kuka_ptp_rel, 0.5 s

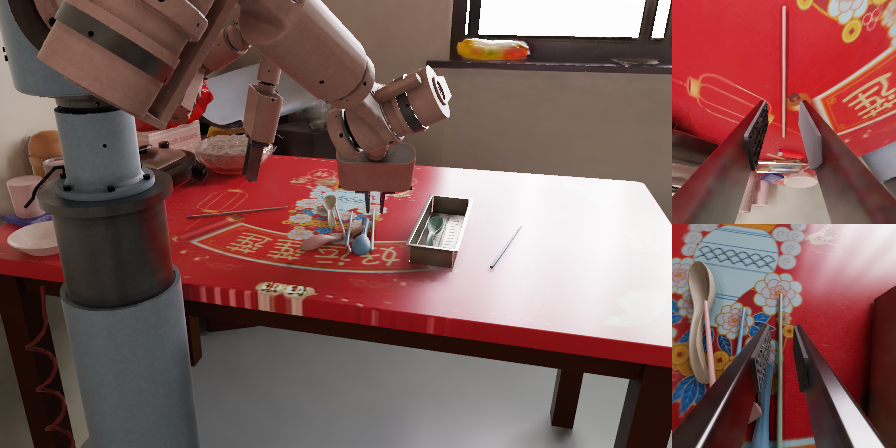R joints -36 110 43 -34 38 52 -19, 549 134 39, 32 49 -81, 84 -55 0, 21. L joints -129 -73 143 -111 -59 124 -62, 339 322 95, -23 6 -97, -20 -98 -1, 29. Camera -105 -867 493, 45 81 -38, 87 -49 0

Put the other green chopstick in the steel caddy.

R: PTP_REL {A1 -0.15, A2 0.05, A3 0.25, A4 0.52, A5 0.08, A6 -0.82, A7 -0.50}
R: GRIP(21.0)
L: GRIP(29.6)
